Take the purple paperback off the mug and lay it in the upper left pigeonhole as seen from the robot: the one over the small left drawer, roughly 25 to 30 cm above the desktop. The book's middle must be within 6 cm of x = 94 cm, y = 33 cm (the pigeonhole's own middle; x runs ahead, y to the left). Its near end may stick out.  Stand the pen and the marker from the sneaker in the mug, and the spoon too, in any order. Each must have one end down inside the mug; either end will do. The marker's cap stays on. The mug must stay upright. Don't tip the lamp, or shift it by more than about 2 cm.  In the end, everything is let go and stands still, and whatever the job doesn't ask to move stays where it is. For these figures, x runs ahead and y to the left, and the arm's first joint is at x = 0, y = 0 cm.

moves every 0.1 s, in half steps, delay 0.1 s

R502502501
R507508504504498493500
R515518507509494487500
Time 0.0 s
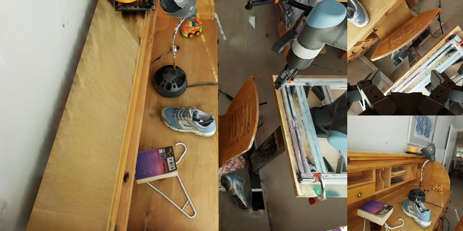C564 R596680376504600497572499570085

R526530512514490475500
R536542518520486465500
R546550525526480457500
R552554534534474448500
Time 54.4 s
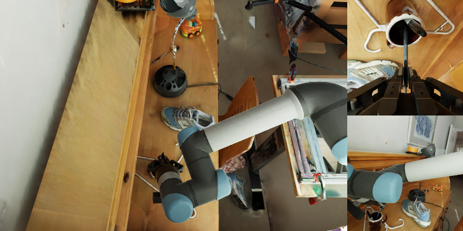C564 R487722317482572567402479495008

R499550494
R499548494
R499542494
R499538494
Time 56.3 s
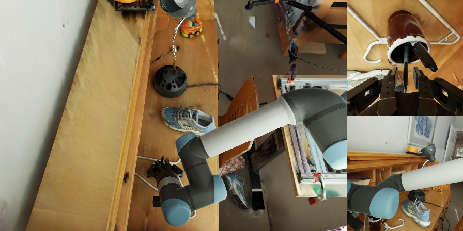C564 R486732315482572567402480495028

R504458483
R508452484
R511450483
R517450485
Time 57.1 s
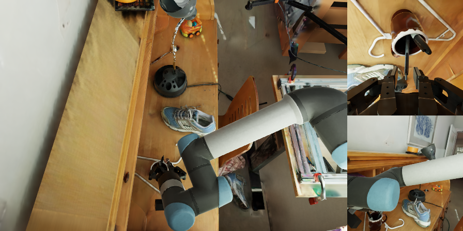C564 R489724312482572568402480495028

R518474495
R511482498
R508488498
R506490499
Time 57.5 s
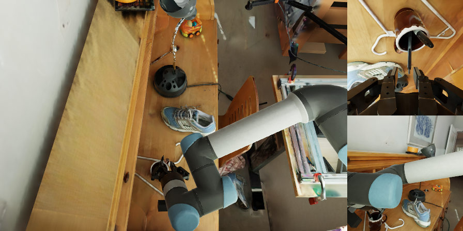C564 R491721311482571568402480495028

R503494499
hold
hold
hold
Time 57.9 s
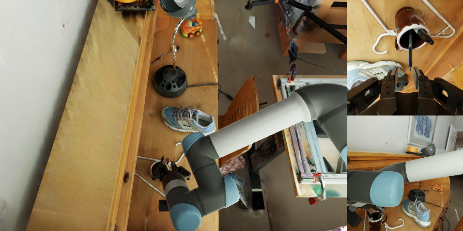C564 R492720311482572567402480495028

R497504501
R497504501
R497504501
R497504501
hold
R499504502
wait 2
R500500519498502499500
R501494568494510498500
R506484642489522495500
R520472727483534494500
R519472703484530495500
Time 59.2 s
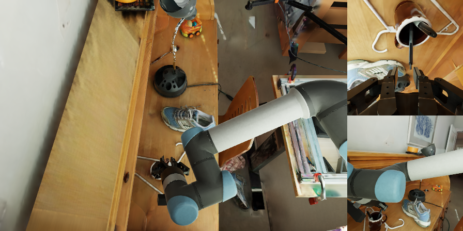C564 R492720318485573566402481499028

R543466761480540494500
R539472701485532497500
R570466760479542496500
R560472701484534499500
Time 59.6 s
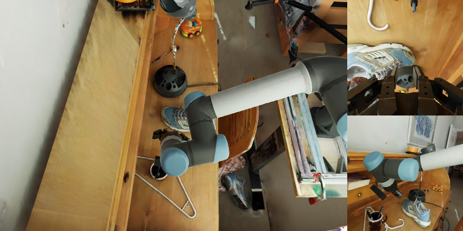C564 R495717346496578562402484515028

R601468763477546499500
R585474703481536500500
R631472754476548501500
R608476694480538501500
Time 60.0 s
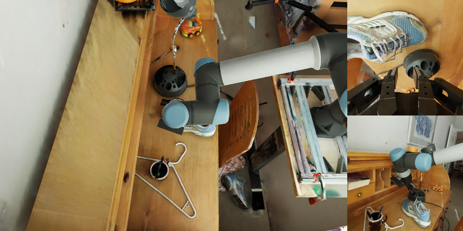C564 R504714374507583555406487532028

R657476733476548504500
R627480675481538504500
R675482704477548506500
R638486651482536505500
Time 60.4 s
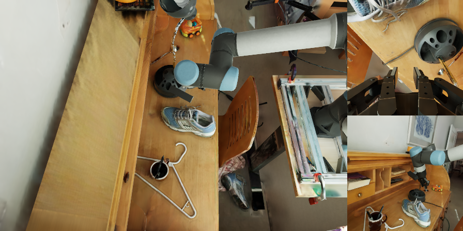C564 R519712400515588545414490549028

R679488669477546509500
R709492667474552511500
R675494630479542510500
R688498622478544512500
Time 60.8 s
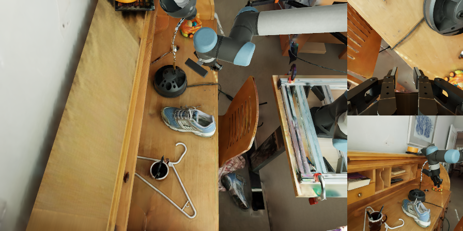C564 R539711420520592534424493565028

R682500601481542511500
R670502584482540512500
R639502561486532510500
R595502538492522509500
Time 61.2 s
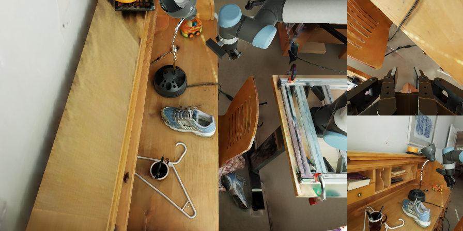C564 R561711434521595522437496578028

R557500518495514504500
R531498508498508503500
R518498502
R510496499
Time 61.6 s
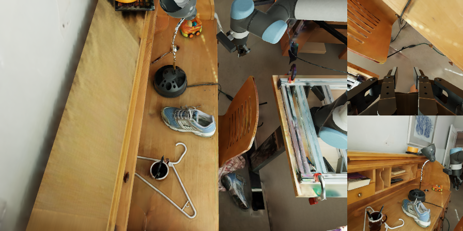C564 R569712437520596518443497582028

R508496498
R506496499
hold
hold
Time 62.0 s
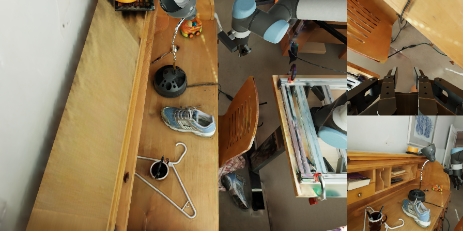C564 R570712437520597518444496583028

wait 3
R485504505497498501500
R452512519491498506500
R402526541483498515500
R341542569474498526500
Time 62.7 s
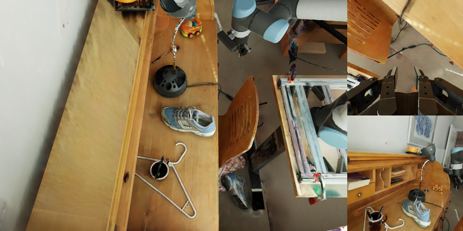C564 R569712438518597516444497583028

R288562596464496537500
R320552583470496531500
R292568601466496538500
R273584615462496544500
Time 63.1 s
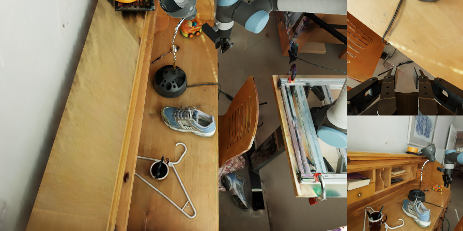C564 R548717447507600504443500582028

R318572594469496537500
R299588608466494542500
R297600614465494546500
R340582592473496538500
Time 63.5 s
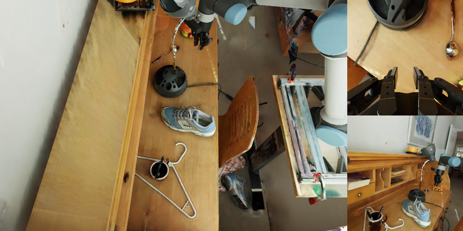C564 R524726459490599490442502581028

R341592595471496541500
R355592592474496540500
R369588584476496537500
R396574568482496531500
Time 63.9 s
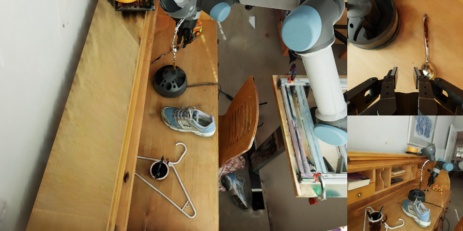C564 R504736470474594478440502580028

R431552548489496521500
R460534529493498515500
R477522516496498507500
R489514510
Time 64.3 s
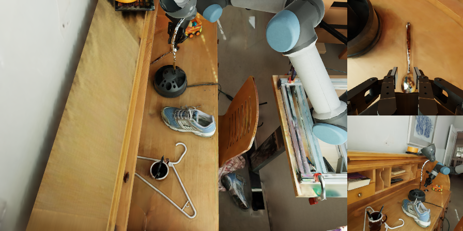C564 R494743476464589472439501579028

R494510506
R496508502
R499506502
R500504500
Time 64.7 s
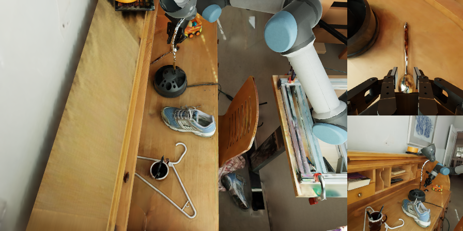C564 R493744477464588471439501579028

hold
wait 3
R495508497
R492516495
R487526491
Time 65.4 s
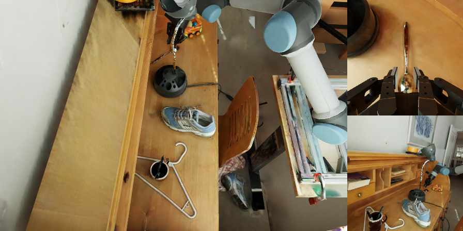C564 R493745477464588471438501579028

R483530489
R480534487
R478536486
R478536486
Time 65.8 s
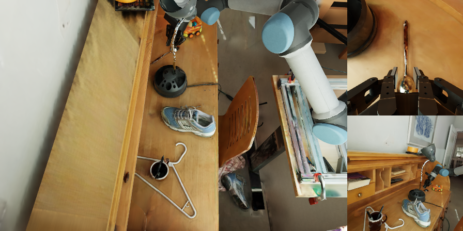C564 R492748477464588471439501579028

R479536484
R479536484
R481534485
R481532485
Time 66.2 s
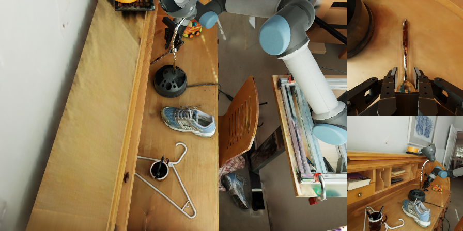C564 R490752475464588471439501579028

R483528486
R486520489
R489512491
R493508493502500501472
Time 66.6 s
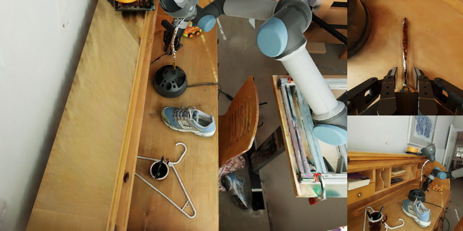C564 R488756474464588471439501579028

R494504494502500501472
R496502495502500501472
R498502496
R500502496500500500484
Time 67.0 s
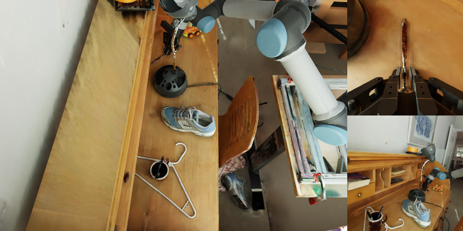C564 R487756474463588471439500579011

R502502497498500499494
R504502498498500499494
R504502498498500499494
R504502498
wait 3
R506490499
R508480498
R510468499
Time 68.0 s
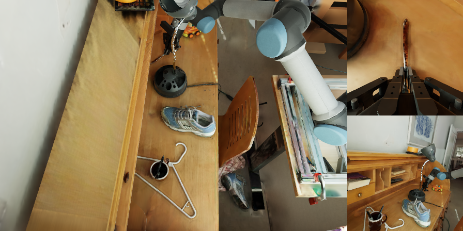C564 R487756474463588471439500579006

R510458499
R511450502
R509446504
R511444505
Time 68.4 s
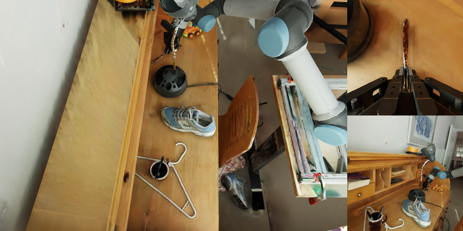C564 R488753473464588471439501579006

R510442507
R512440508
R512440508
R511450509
